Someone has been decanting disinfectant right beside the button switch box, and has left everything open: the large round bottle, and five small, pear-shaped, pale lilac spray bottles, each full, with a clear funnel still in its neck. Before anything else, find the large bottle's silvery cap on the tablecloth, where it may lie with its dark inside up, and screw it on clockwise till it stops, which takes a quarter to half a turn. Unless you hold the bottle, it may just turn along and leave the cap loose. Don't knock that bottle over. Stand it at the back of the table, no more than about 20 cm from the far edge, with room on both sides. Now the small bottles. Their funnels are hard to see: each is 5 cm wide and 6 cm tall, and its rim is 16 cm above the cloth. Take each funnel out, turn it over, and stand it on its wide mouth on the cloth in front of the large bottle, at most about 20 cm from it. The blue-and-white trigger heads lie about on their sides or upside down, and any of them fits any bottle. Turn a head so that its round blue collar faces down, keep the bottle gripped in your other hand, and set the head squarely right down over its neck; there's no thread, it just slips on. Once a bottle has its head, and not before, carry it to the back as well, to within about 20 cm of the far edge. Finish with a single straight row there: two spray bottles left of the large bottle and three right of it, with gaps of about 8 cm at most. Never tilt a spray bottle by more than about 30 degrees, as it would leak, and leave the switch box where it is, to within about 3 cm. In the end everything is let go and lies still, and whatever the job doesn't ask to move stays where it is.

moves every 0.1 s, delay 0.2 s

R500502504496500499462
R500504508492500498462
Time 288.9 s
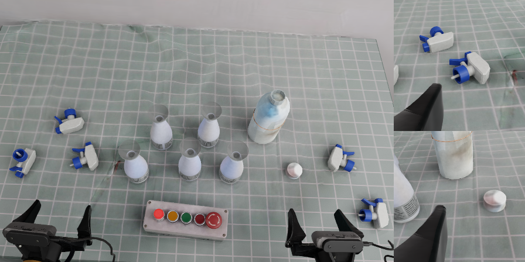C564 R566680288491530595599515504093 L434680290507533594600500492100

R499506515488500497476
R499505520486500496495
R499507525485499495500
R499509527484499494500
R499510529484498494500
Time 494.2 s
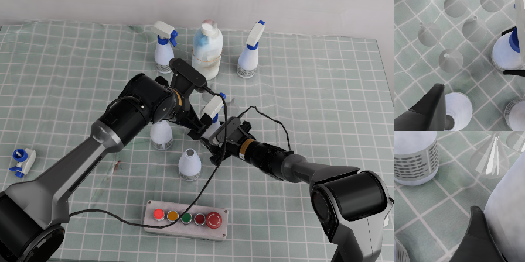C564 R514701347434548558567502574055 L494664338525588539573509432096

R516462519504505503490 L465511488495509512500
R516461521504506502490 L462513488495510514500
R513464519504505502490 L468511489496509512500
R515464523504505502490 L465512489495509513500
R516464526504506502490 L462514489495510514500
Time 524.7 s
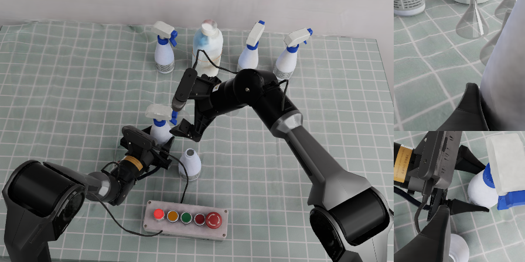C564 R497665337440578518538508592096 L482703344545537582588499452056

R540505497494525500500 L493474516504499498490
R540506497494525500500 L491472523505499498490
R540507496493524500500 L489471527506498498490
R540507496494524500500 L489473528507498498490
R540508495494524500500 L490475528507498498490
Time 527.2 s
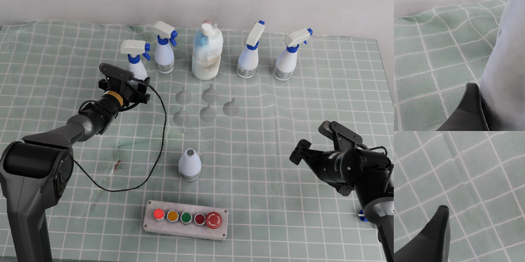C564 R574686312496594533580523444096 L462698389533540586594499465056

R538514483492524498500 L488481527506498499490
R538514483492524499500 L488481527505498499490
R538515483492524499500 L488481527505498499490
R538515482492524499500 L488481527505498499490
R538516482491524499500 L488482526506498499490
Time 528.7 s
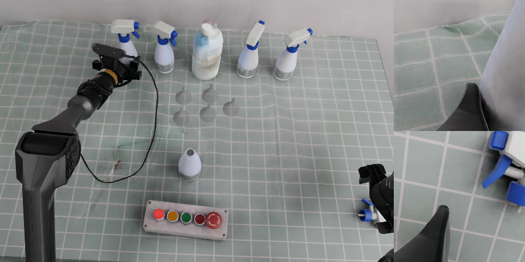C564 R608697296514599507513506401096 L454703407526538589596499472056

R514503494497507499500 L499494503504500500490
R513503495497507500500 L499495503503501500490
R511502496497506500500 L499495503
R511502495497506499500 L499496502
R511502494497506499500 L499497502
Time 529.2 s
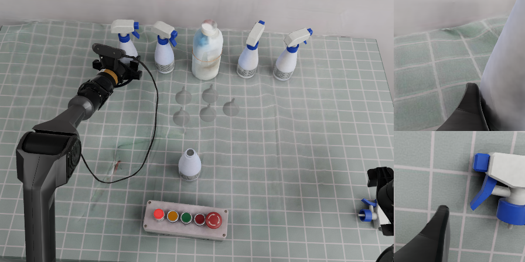C564 R612699295515599504503504400096 L454703408527537589596499472056

R509502494497504499500 L499497502
R507501496498502500500 L499497501
R505501497 L499497501
R504501498 L498497501
R504501498 L499497501
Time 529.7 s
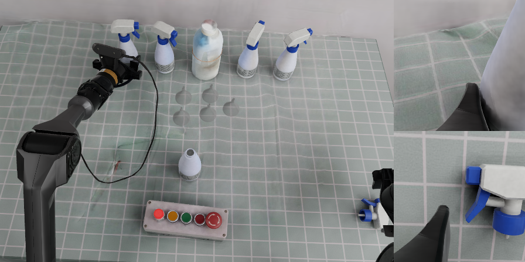C564 R614699294516599503499503400096 L454703408527536589596499471056

R503500498 L499497501
R503500498 L499498501
R502500499 L499498501
L499498501
L499498500
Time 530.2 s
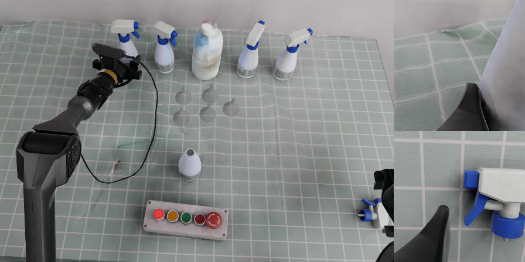C564 R614699293515599502498502400096 L454703408527536589596499471056

L499498500
hold
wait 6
R502510499501501501500
R503518499501501503500
R503522499502501504500
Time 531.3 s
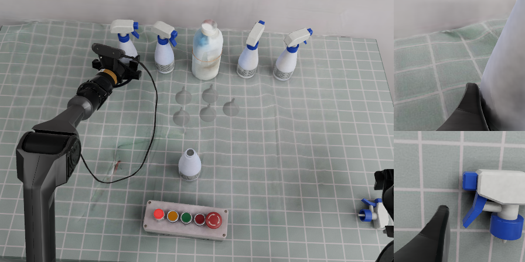C564 R615700293515599500498501400096 L454703408527536589596499471056

R501517500503501503500
R499515502503501502500
R499514502
R499514502
R499513501
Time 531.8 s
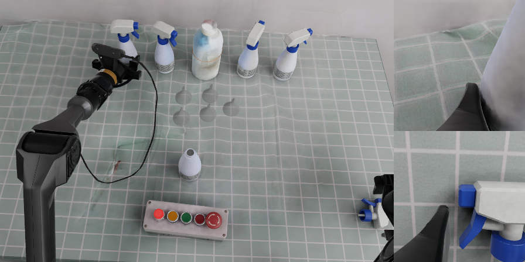C564 R616706292512599501498502400096 L454703408527536589596499471056

R499512501
R499512501
R499512501
R498509501
R498506501
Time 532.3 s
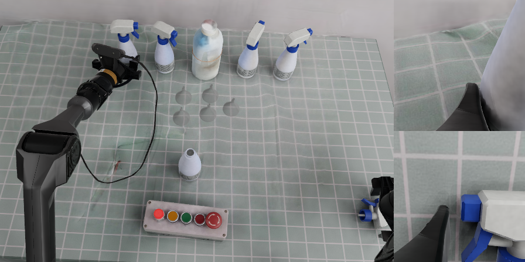C564 R617710293512599502498502400096 L454703408527536589596499471056

R498504500
R498503500
R498503500
R497503500
R498502500
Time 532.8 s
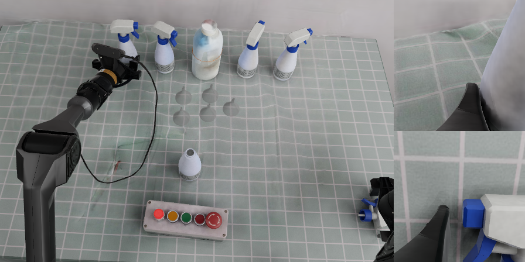C564 R617711293512599502498502400096 L454703408527536589596499471056

R498501500500501500467
R499501501500501500467
R499500501500501500480
R499500501500500500490
R499500500500500500490
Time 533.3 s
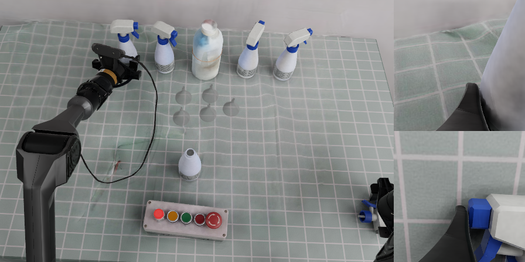C564 R617712292512599502497503400074 L454703408527536589596499471056

R499500500500500500490
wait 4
R500494499 L500500500500500500522
R499487499 L500500500500500500522
R496477500501498499490 L500500500500500500515
R493468501502496498490 L500504500
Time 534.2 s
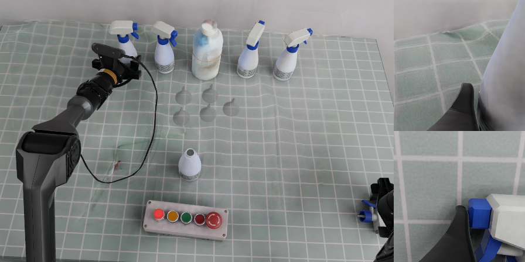C564 R616710292512599502497503400074 L454702408527535590596499471075

R484469508506490496490 L499503496
R476474513510485494490 L498501492
R470482516512481493490 L496499485
R468487516513480493490 L495496482
R468489518514479493490 L494494480
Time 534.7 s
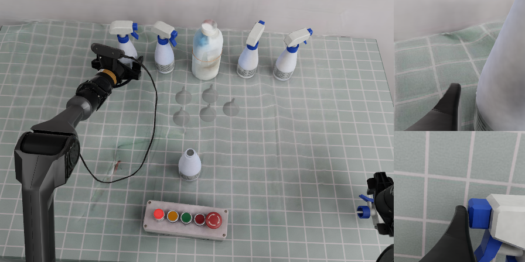C564 R609702295516598512510510401074 L453702406528536589596499471076

R469490519514479492490 L494494479
R469490519514479493490 L496493477499499500477
R469490519515480493490 L498493475498499501477
R470490518515479492490 L509492472495499501488
R470490518515479492490 L520491469493500502500
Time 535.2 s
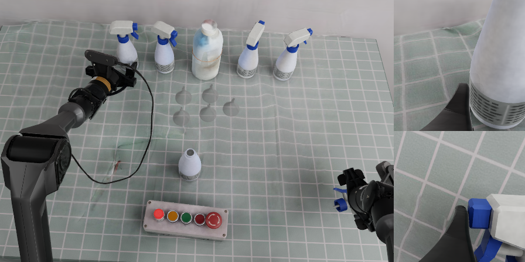C564 R595700301518593533537525411074 L451698397527536589596499472055

R481491513511485494490 L517496478494500501500
R481490514511486495490 L525499478492501502500
R478490514512484495490 L529500475490500502500
R482491512510487496490 L523502479491500502500
R480490513511486496490 L527500478491501502500
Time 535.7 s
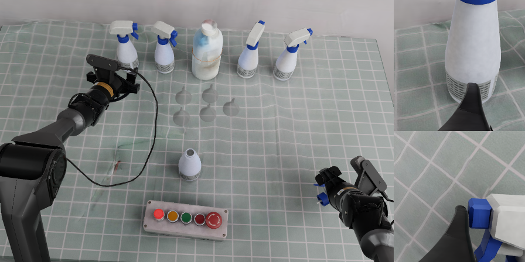C564 R583699307513585551560534428074 L458693386525544586596499472055

R477489514512484495490 L529500476489501502500
R482490512511487496490 L523503480491501502500
R480489513511485496490 L527501479490502502500
R476489513513483496490 L529501476489502502500
R480489511511486496490 L523502480490502501500
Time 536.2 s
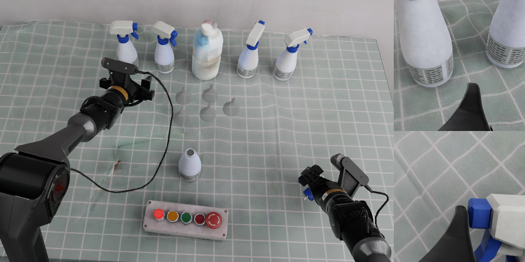C564 R576698310506578562573539443074 L467690379525552581596498471054

R479488512512484496490 L526500478489503501500
R475488513513482496490 L529499476488503501500
R480489511510486497490 L524499481490503501500
R478489511511485497490 L527495480490504500500
R475490511511482496490 L529494478489504499500
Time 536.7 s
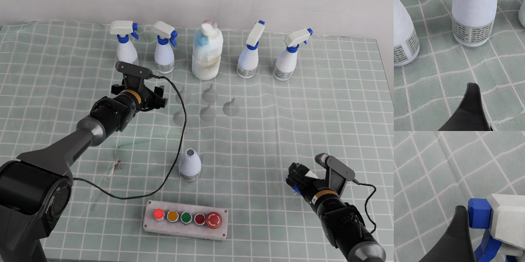C564 R568695314496570571583542463074 L476689371527562573595497468054

R470489512513478495490 L534492473487506499500
R468488513514477495490 L537491471486507498500
R467487512515477497490 L536492470485508498500
R467487512515477497490 L536492470485509498500
R466487511515476496490 L535492470485509498500
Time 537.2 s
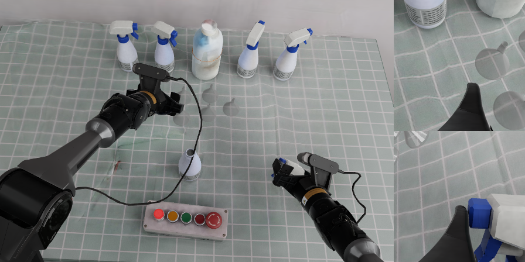C564 R557693318480560578590542490074 L488685361532572561593489464054

R466487510514476496490 L535492469485510498500
R467486510515476496490 L534492469485510498500
R467483511515476497490 L533492469485510498500
R467482512516476497490 L533492468485510498500
R467482512516476498490 L533494468484510498500
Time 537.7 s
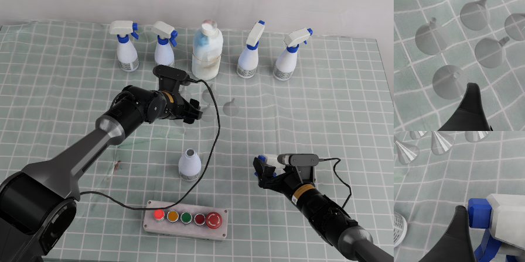C564 R543691322456548576588538528074 L501679349542581541587477456054

R468483511516477498490 L533497468484511498500
R470483511516477498490 L532500468484511498500
R479485509513484498490 L523503476488508499500
R482486508512486498490 L520503478489507500500
R484488507511487499490 L519503480489507500500
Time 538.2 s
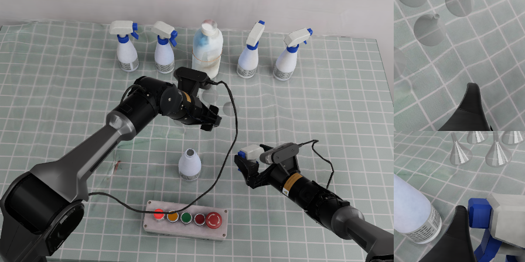C564 R533687325437539567578530555074 L511675339549584523581467452054

R483488507511487499490 L519502480489507500500
R486489506510489499490 L515504483491505500500
R488489506509490499490 L513505485492505500500
R490490506508492499490 L512505487493504500500
R491490505508492499490 L511505488493504500500
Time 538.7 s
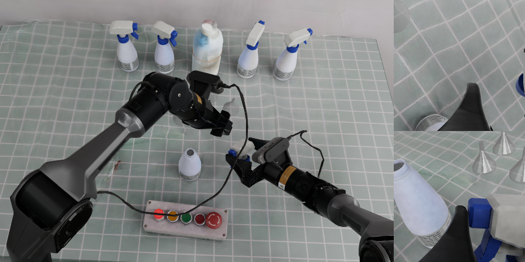C564 R528686327429535561570525567074 L517673334551585513577461450054

R492490505507493499490 L511505488493504501500
R493491505507494500490 L509505489494503501500
R493491505507494500490 L509506489494503501500
R493491505507494500490 L509505488494503500500
R494491505506495499490 L508506490495503501500
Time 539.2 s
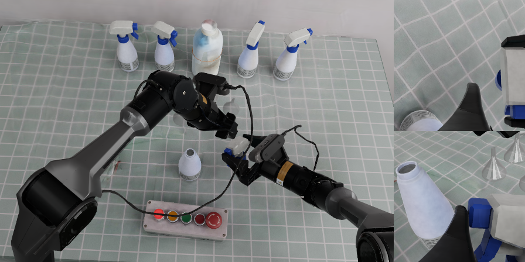C564 R525685327425533557565522573074 L519672331552585507575458449054

R496492504505496499490 L507506492495502501500
R497493503505497500490 L505507494496502501500
R498493503504498500490 L504508495496502501500
R498493504504499500490 L503508495497502501500
R499493504504499500490 L503508495497501502500
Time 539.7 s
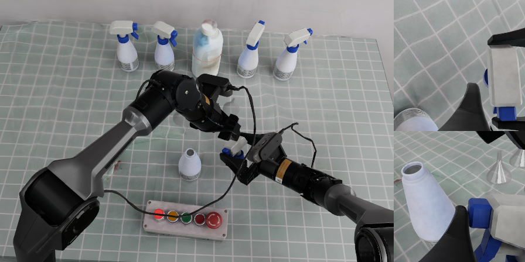C564 R524685328423532555562520576074 L521671330553585505574457449054

R499494503504499500490 L502506496
R499495502 L502504497
R500497501 L500502499
L500500500
hold
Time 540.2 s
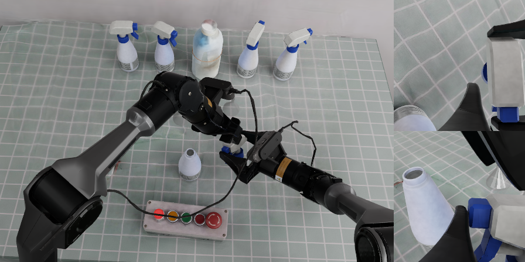C564 R523683329422530555562517577074 L521673328552586502574456450054

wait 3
L504508501500499498500
L507514501499498496500
L509518501499498495500
L508514500499498496500
L508511501500499497500
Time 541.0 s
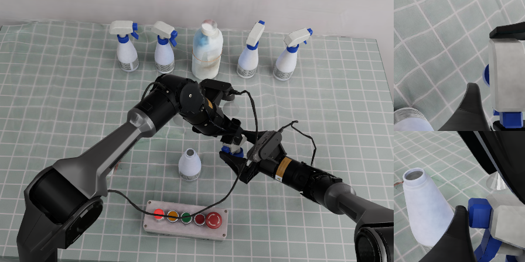C564 R523683329422530555561517577074 L522676328553585502575454451054

L508510501
L507510501
L507510500
L506510500
L506510500
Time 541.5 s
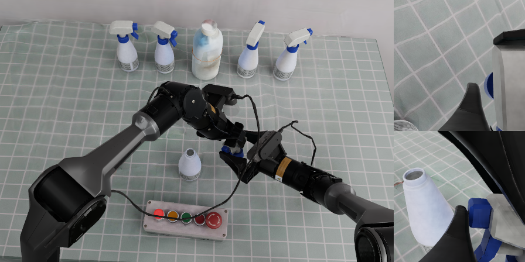C564 R523683329422530555561517577074 L525680329555584503574453452054

L506510500
L505507500
L503505500
L502503500
L501502500
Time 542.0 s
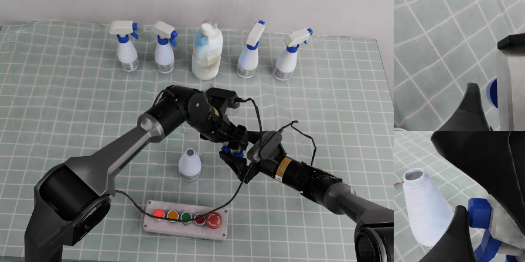C564 R523683329422530555561517577074 L527682328555584502574453452054

L501502500
L501502500
L501501500500500499460
L500501500500500499460
L500500500500500500474
L500500500500500500489
